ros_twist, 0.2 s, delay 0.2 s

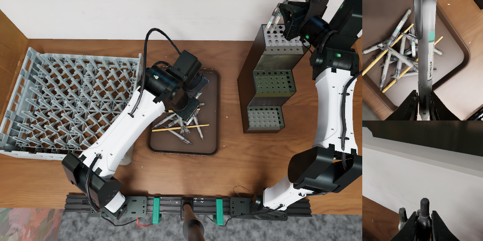R 538 -257 420, 87 47 -19, 47 -88 0, 11. L 300 11 252, 18 -25 -95, -65 -75 8, 10. Camera 24 19 906, 34 1 -94, 2 -100 -1

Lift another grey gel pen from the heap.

right_twist: {linear: {x: 0.001, y: 0.000, z: -0.002}, angular: {x: 0.00, y: 0.00, z: 0.00}}
right_gripper: {position: 0.000}
left_twist: {linear: {x: 0.001, y: 0.002, z: -0.001}, angular: {x: 0.00, y: 0.00, z: 0.00}}
left_gripper: {position: 0.000}
